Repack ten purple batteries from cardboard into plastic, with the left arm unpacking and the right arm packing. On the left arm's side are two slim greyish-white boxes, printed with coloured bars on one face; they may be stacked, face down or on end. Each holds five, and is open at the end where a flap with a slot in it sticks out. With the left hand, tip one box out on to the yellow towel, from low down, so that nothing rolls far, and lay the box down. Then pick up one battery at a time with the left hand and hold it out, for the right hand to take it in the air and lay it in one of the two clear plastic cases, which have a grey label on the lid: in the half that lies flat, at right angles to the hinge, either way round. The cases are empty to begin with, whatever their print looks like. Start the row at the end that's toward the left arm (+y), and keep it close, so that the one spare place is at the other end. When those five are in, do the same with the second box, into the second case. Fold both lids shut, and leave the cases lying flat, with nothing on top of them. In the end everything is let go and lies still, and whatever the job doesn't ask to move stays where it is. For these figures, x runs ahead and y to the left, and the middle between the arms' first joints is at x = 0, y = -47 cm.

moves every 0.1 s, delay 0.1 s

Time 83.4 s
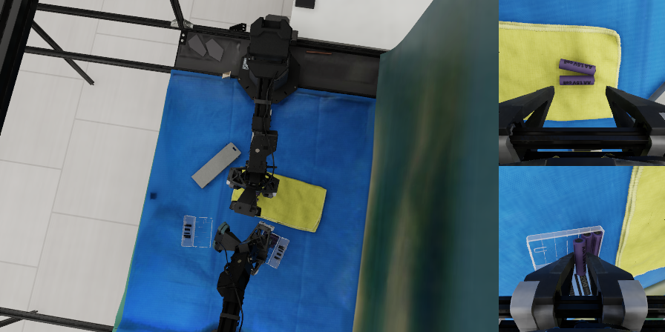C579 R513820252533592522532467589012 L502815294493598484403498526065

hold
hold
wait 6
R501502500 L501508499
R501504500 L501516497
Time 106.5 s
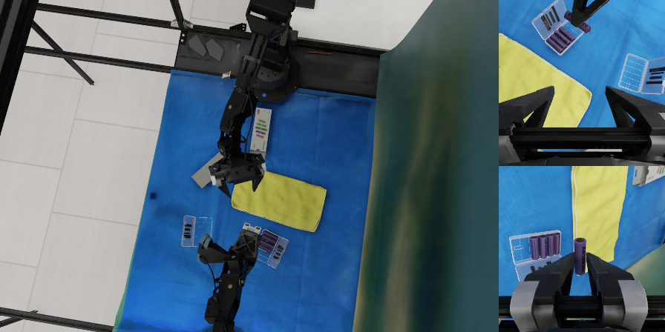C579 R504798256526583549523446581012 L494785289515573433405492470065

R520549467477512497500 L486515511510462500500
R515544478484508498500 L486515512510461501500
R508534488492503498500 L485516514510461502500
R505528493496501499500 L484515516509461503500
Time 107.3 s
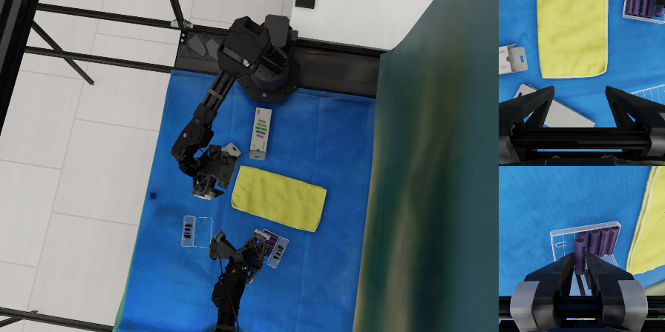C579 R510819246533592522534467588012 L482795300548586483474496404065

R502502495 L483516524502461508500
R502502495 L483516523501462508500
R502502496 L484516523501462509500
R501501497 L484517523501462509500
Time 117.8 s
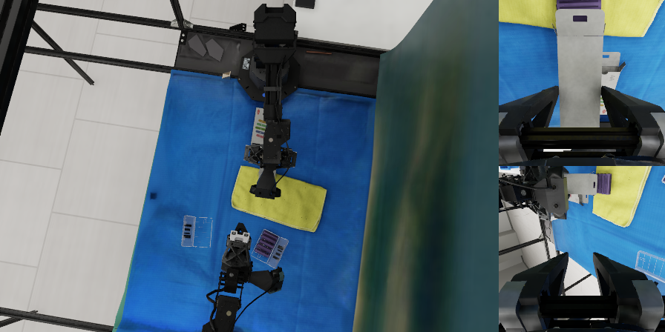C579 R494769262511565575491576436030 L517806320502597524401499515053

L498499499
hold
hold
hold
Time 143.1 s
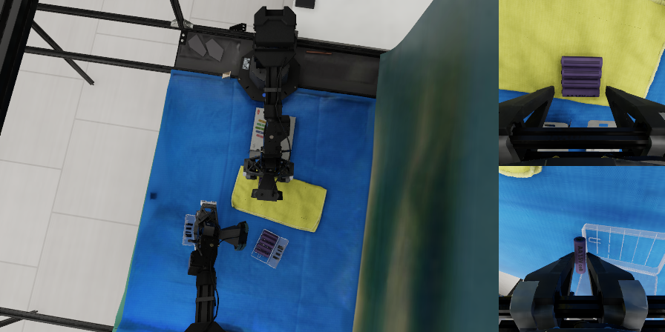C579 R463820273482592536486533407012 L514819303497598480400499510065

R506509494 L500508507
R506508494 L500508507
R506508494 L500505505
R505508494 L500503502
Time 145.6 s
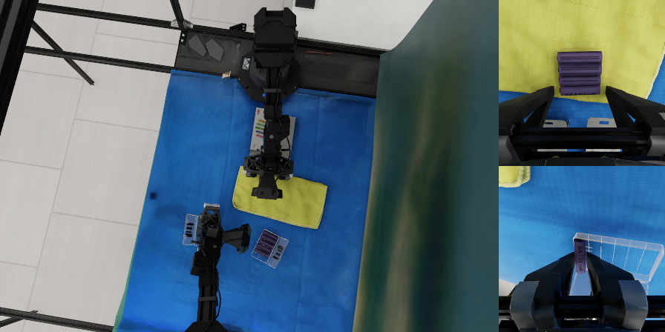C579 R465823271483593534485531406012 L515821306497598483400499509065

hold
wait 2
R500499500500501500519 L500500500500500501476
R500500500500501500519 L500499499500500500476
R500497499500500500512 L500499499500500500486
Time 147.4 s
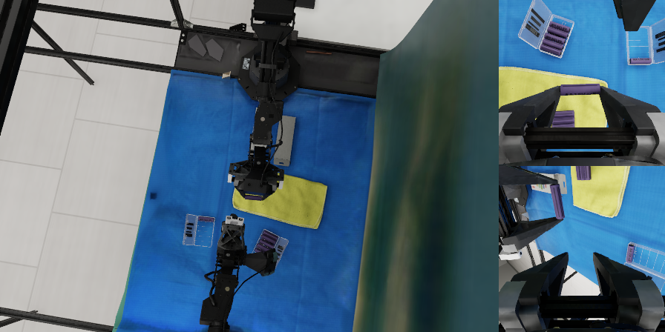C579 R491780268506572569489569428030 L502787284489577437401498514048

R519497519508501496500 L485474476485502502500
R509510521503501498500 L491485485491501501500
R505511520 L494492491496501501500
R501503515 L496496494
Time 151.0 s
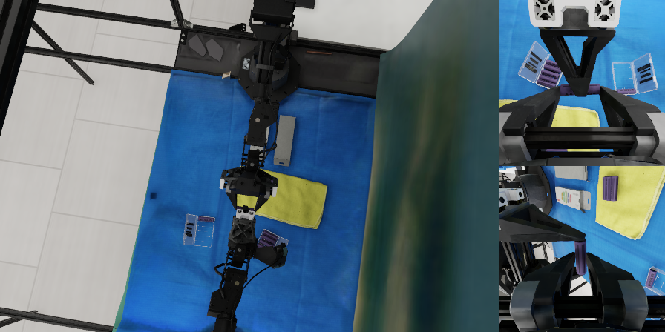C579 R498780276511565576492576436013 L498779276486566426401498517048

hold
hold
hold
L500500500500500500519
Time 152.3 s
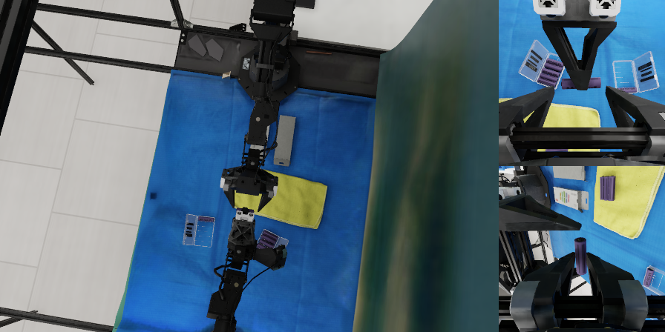C579 R497781273511565575492576436012 L498780278486566426401498516065

R463535485484498509500 L521544540524499497500
R446548492478494511500 L529559540532498495500
R440555496475493512500 L531566540536498495500
R441552501475494513500 L527562535533498496500
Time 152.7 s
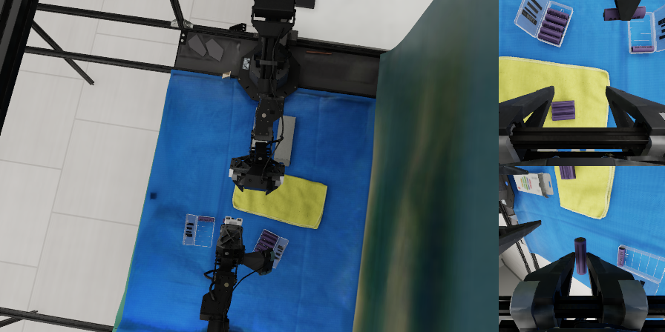C579 R485793267501579561485561422012 L505795291490584447401498515065

R441550503475495514500 L524554531530498496500
R456547502481496511500 L518538521522499497500
R468545502487497507500 L514526514515499497500
R483535503494498504500 L508513506508500498500
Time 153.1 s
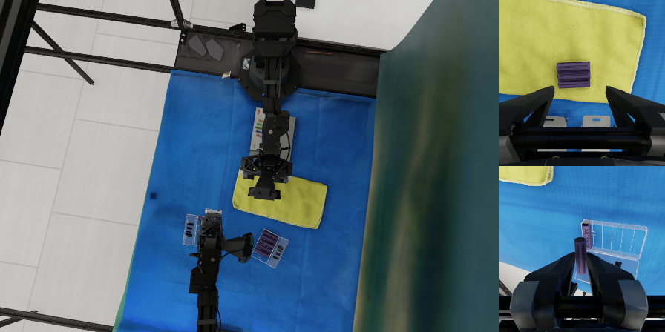C579 R468811267486592538483536408012 L513812302495597478401498512065

R491527503498499502500 L503505502503500499500
R496514503
R497507501 L502499499
R497504499
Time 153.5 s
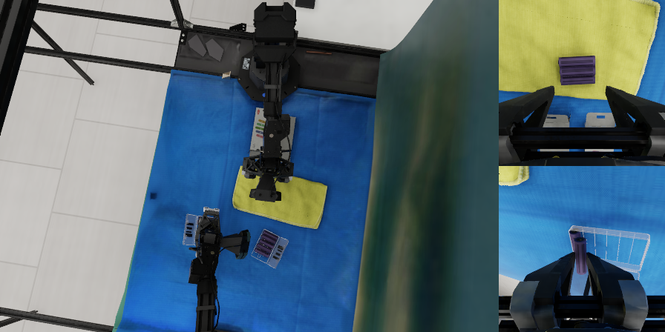C579 R465819268484592535482533407012 L514814303496598482401498513065

R496503498 L501499498
R496503498 L501499498
R497502498
R497502498
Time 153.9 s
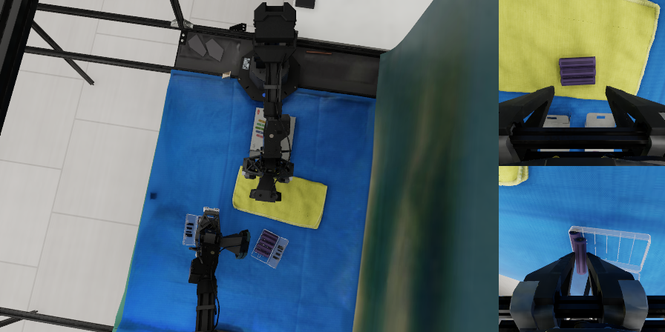C579 R465819268484592535482533407012 L514814303496598482401499512065

R497502498
R498501499
hold
hold
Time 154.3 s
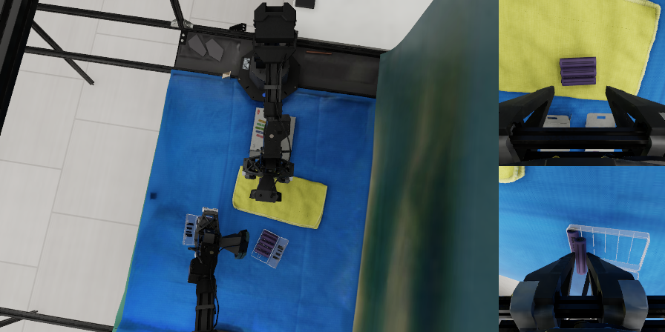C579 R464820268484592535483532407012 L514814303496598482401499512065

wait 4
R500502500 L501509500501497500500
R499504499 L501517498500494500500
R499506499 L500520498500495500500
R500508498 L500519501
R502506498 L499513505
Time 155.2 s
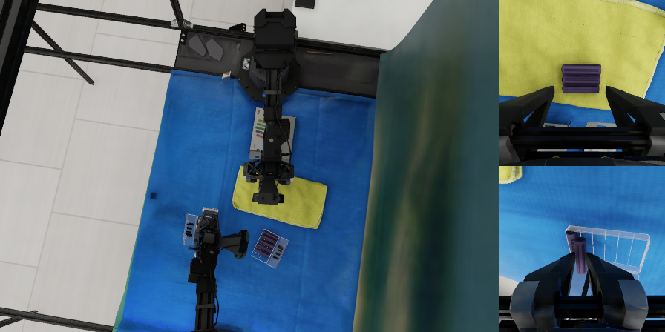C579 R464821268484592535483532407012 L515818301497598481400499506065

R503504499 L499508506
R504503498 L499505506
R506502499 L498504506
R505502499 L498505506
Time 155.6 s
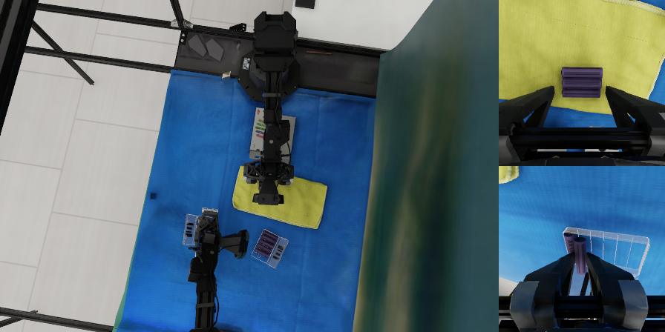C579 R464822268483592535484532407012 L515820301498598481400499506065

R505502499 L499505506
R505503498 L499503504
R505501499 L498502503
R505501499 L498501501
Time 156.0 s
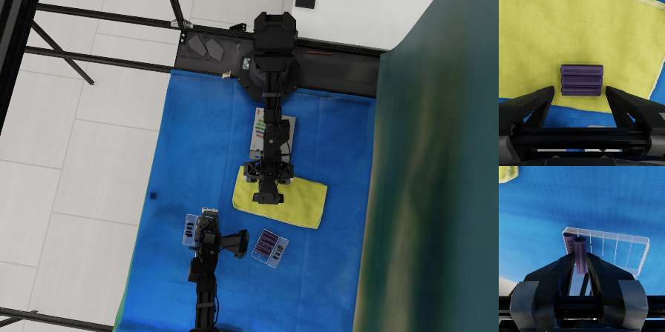C579 R464822268483592535484532407012 L515821302498598482400499506065

R504501499 L500500501
R502501500 L499500500
R500500500
hold
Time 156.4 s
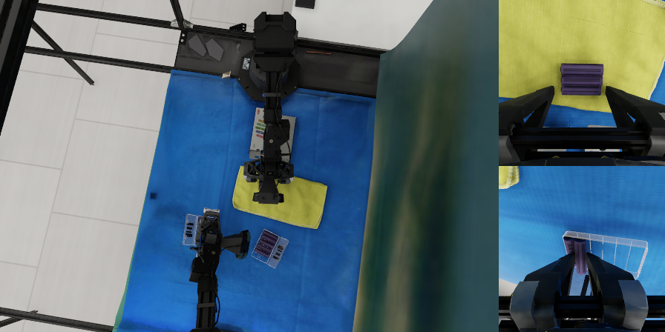C579 R465822268484592535483532407012 L515821302498598482400499506065

hold
R500500499499499500518 L500500500500500500476
R500500499499499500518 L499500500500500500476
R500500500500500500512 L500500500500500500486
R500499502 L500500500500500500494
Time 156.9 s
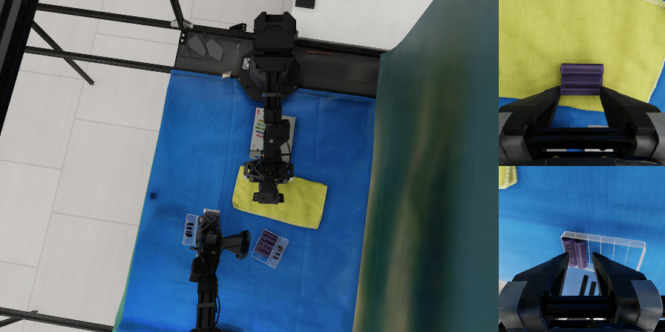C579 R465823267483593534484531406029 L515821302498598482400499506048

L499500500500500500494
L500500500500500500494
L500500501500500500504
R500498499
R500496498
R500482499 L499487499
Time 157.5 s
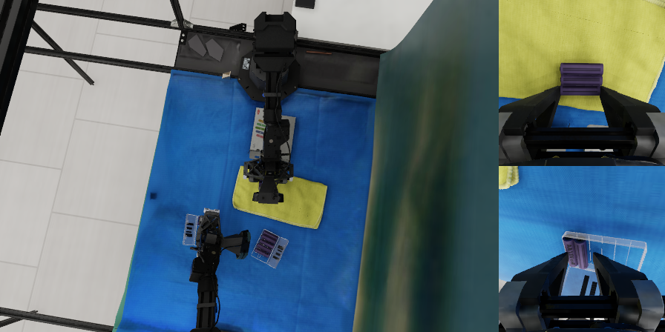C579 R465822267484593534484532407030 L515821303498598483400499506048

R500468500 L499475499
R508447503505500498500 L495455490493501501500
R517434505510501496500 L491441479486502502500
R534430505518503492500 L483436465477503503500
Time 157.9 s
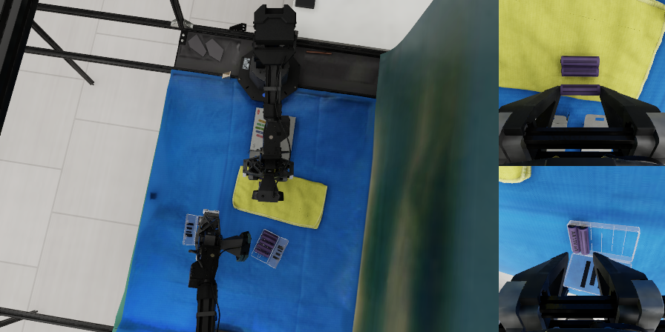C579 R467812266485593535484532407030 L514814303497598481400498506048

R547431504523504489500 L476437456470504503500
R553436501525505487500 L472439452466505503500
R554439499525505486500 L471439451466505503500
R548447502523504487500 L476444456469503503500
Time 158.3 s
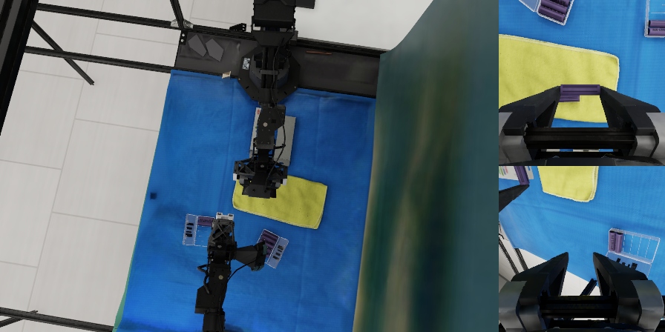C579 R482789267498581558485557419030 L506796290492587452401498512048

R544456504521503488500 L479449461472503503500
R531479513514502492500 L485459470479502503500
R519497520508501496500 L489465476483502502500
R508508521503500498500 L495475485489501501500
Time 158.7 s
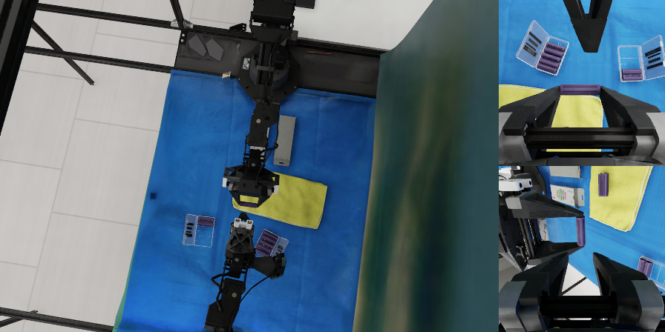C579 R497778270510567574490574434030 L499785279488571431401498515048

R504508520 L498481490493500501500
R502502515 L498485493495500500500
R501497510 L499485494496500500500
R500494507 L499486494496501500500
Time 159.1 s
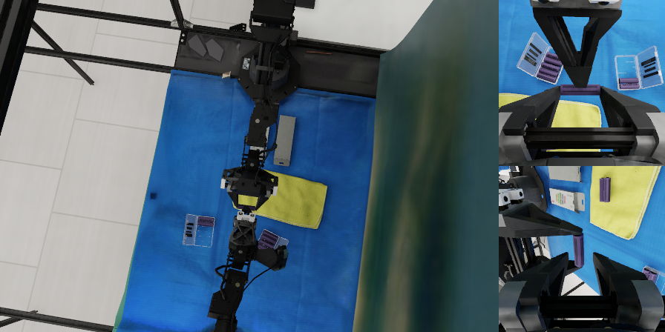C579 R498782274511567574491575434030 L498783278487568428401498515048

R500493506 L500486494496501500500
R500493506 L501490496
R500494506 L501492497
R500495504 L501496499
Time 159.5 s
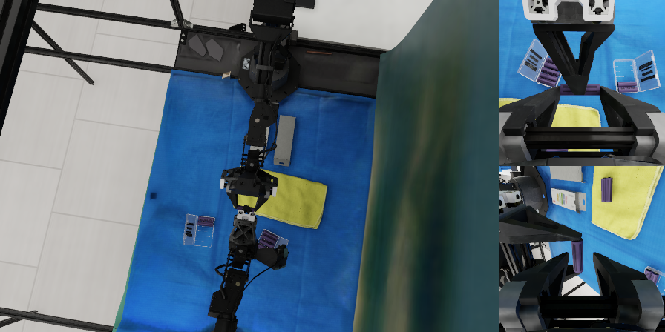C579 R498781274511566574491575435030 L498780277487566426401498516048

R500496503 L502498499
hold
hold
hold
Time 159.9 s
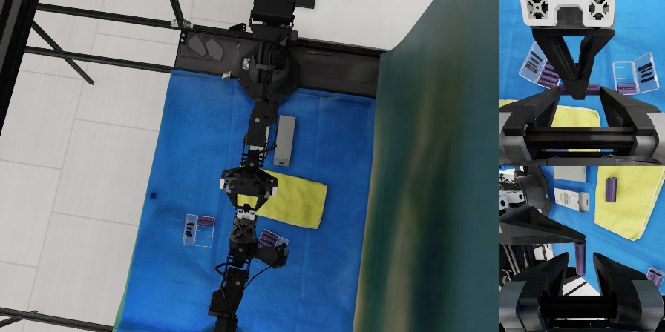C579 R498780275511565575492576435030 L498779276486566426401499517048

hold
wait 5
R499500500500500500478
R499500500500500500478
R499500500500500500489
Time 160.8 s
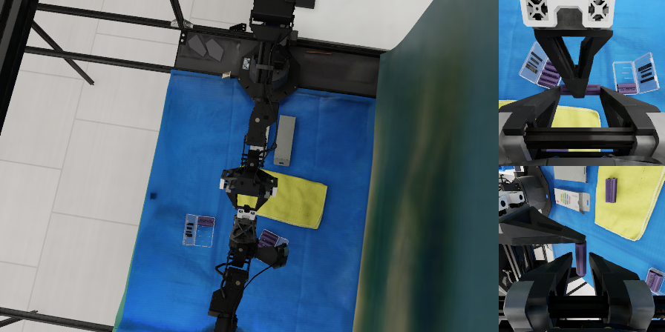C579 R498780275511565575491576435016 L498779276486566426401499517048

hold
hold
hold
R499500500501500500505
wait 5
L500500500500499500519
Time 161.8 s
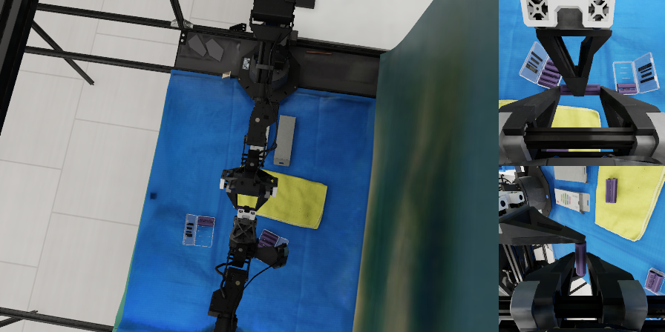C579 R499780275511565575492576436012 L498779276486566426401499517048

L500501500500500500519
R499501499 L499500500500500500512
R500502498
R500503497
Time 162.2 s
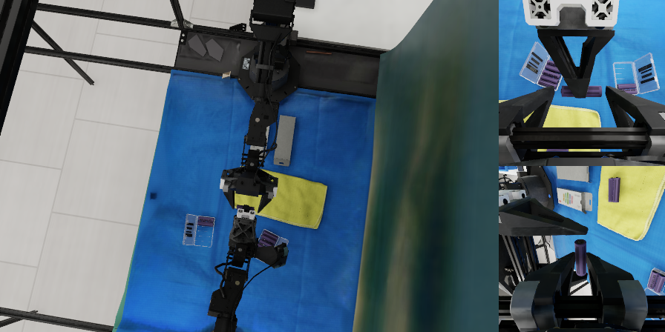C579 R498780276511564576491577437012 L498779276487565425401499516065

R500502498
hold
R497504487498500500500 L501503510
R495507476498500501500 L502505520501500500500
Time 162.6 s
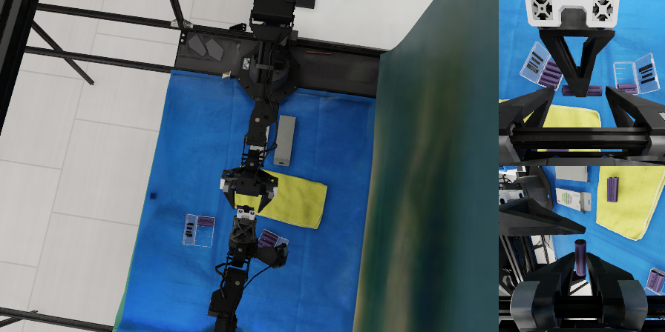C579 R498780275511565576491576436012 L498779276487565425401499516065

R477521476491498505500 L510522531509499499500
R460536480484496509500 L516538535518498499500
R447547486478495512500 L521551534526496498500
R444554490475495513500 L525558532530495497500
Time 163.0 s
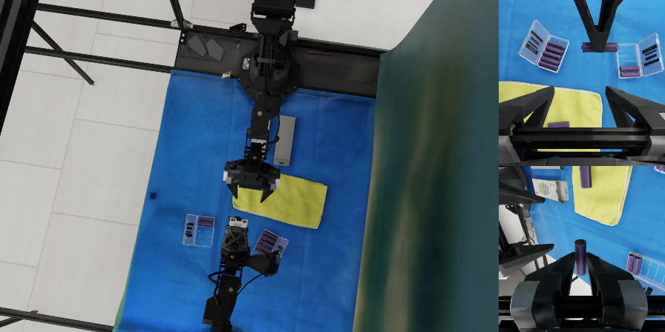C579 R487791267502576565487564425012 L502786286489576436401498514065

R445553493475495513500 L525562530532495497500
R445549495476495513500 L524560528531495497500
R458546498481497510500 L520550523526496497500
R470544499487498507500 L518542520522497498500
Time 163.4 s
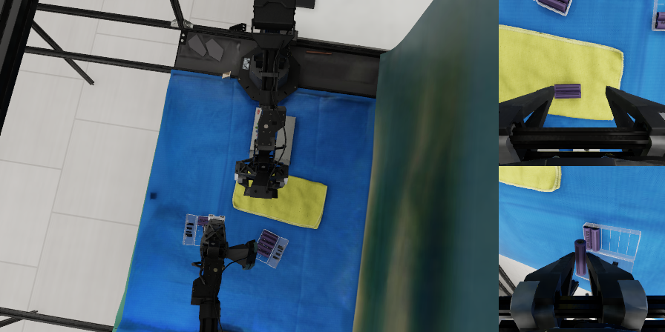C579 R468809264487591539484537409012 L510805295495594466400498508065

R487535501493500504500 L513531515517498498500
R495525503 L510523512513498499500
R499513504 L505514508508499499500
R500505502 L503508505504499499500
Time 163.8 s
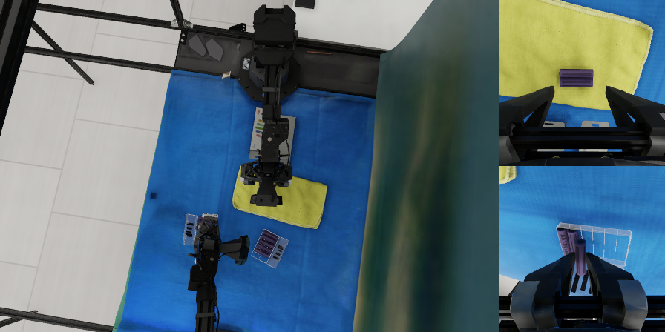C579 R465819264484593534484532407012 L513813299497598480400498506065

L502505503
L501504503
L500504503
L501504503
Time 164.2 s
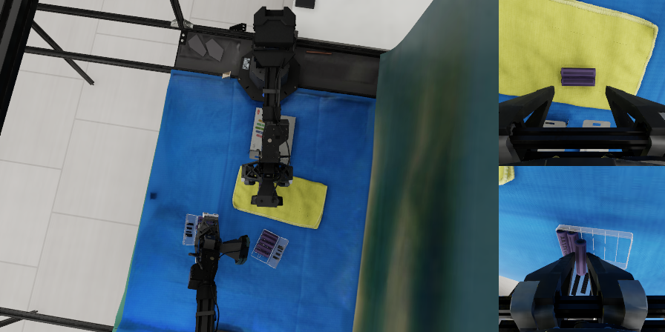C579 R465820264484593534483532407012 L513813299498598481400499505065

L500503502
L500503502
L501502502
L501501501
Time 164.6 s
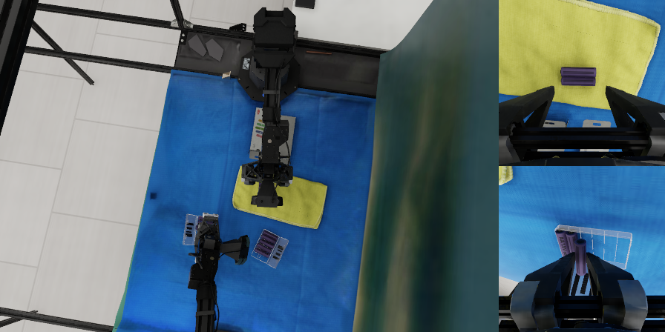C579 R465820264484593534483531407012 L513814299498598482400499505065

L501501502
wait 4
R500502500 L502510501
R499505500 L502519500500501500500
R500507500 L502520501
R501507500 L501518501
R502506499 L499511502
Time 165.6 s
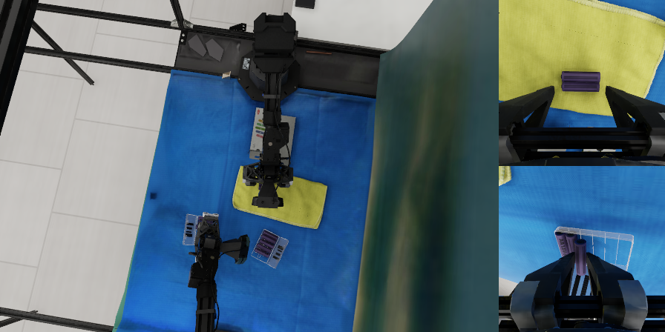C579 R465821264484593534483531407012 L514819299498598482400499505065

R503505497 L499505502
R505504497 L499502502
R505503497 L499502502
R504503496 L499502502
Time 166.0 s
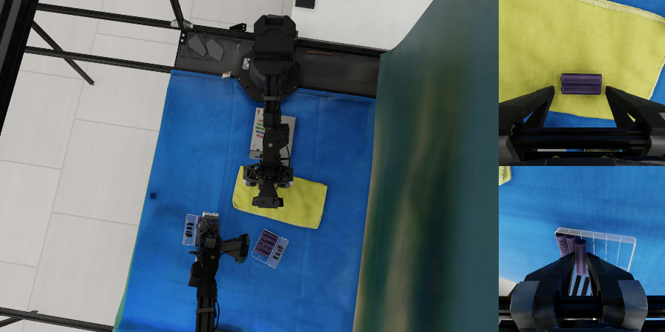C579 R465822265483592535484532407012 L514820299498598482400499505065

R503503496 L499502502
R503503496
R503503496
R503503496
